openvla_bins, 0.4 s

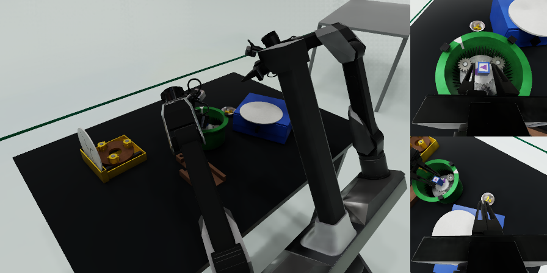R 158 -233 1174, -76 41 51, 22 -57 79, 0. L -5 -67 1107, 48 1 88, 83 33 -45, 33. Camera 694, 0 -81 -59

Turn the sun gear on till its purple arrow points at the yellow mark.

128 128 128 128 128 128 0 128 128 128 128 127 128 36
